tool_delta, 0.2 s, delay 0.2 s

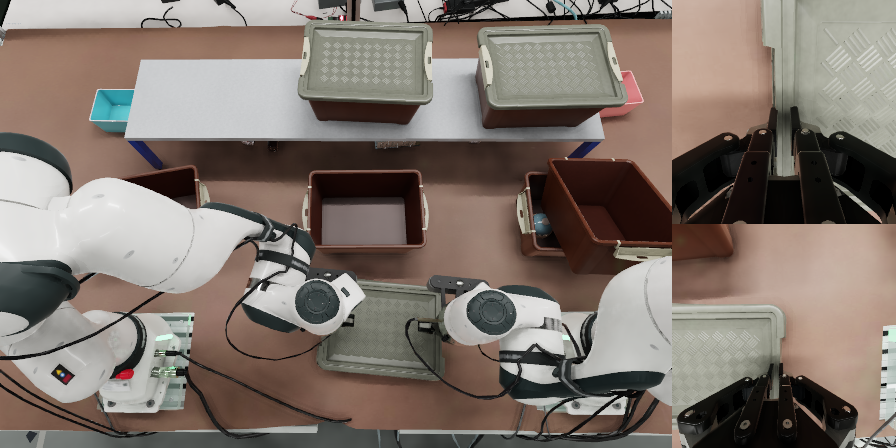R 221 984 69, 0 100 0, 100 0 -10, 12. L -47 987 90, 0 100 0, 100 0 -9, 12. Camera 1036, -2 95 32, 100 3 0

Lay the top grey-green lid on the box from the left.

R504500432500500500488 L505499432500500500488
